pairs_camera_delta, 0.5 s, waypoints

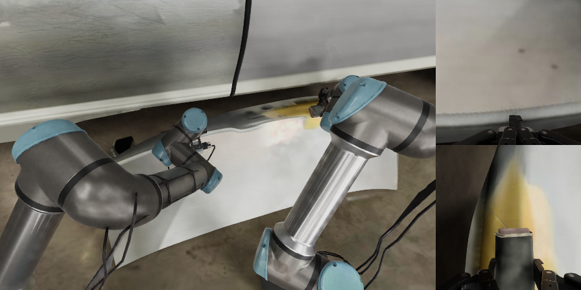R 446 -152 1289, 1 14 99, 21 97 -14, 48. L -115 -36 1188, -16 12 98, -96 21 -18, 0. Camera 1432, 8 -41 -91

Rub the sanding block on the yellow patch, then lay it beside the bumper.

R: position x=-23 y=+3 z=-7 rotation rx=+0.1 ry=-0.1 rz=-0.1 grip=-40 | L: position x=-1 y=+2 z=+2 rotation rx=-0.2 ry=-0.1 rz=+0.1
